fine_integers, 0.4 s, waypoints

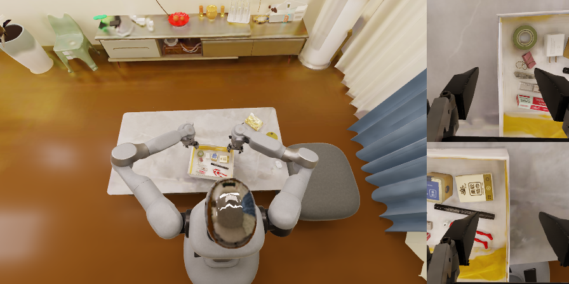R 450 -109 166, 0 2 -100, -16 -99 -2, 63. L 499 179 163, 8 -2 -100, -19 -98 1, 60. Camera -32 38 1398, 42 -1 -91, -4 -100 -1
44966,-10870,16633,-31156,2549,57,6346,49936,17890,16266,31120,-2911,1306,6008

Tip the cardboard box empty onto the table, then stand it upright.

45223,-10888,15492,-31192,2769,1517,6280,50467,18169,15577,31293,-2856,675,5860
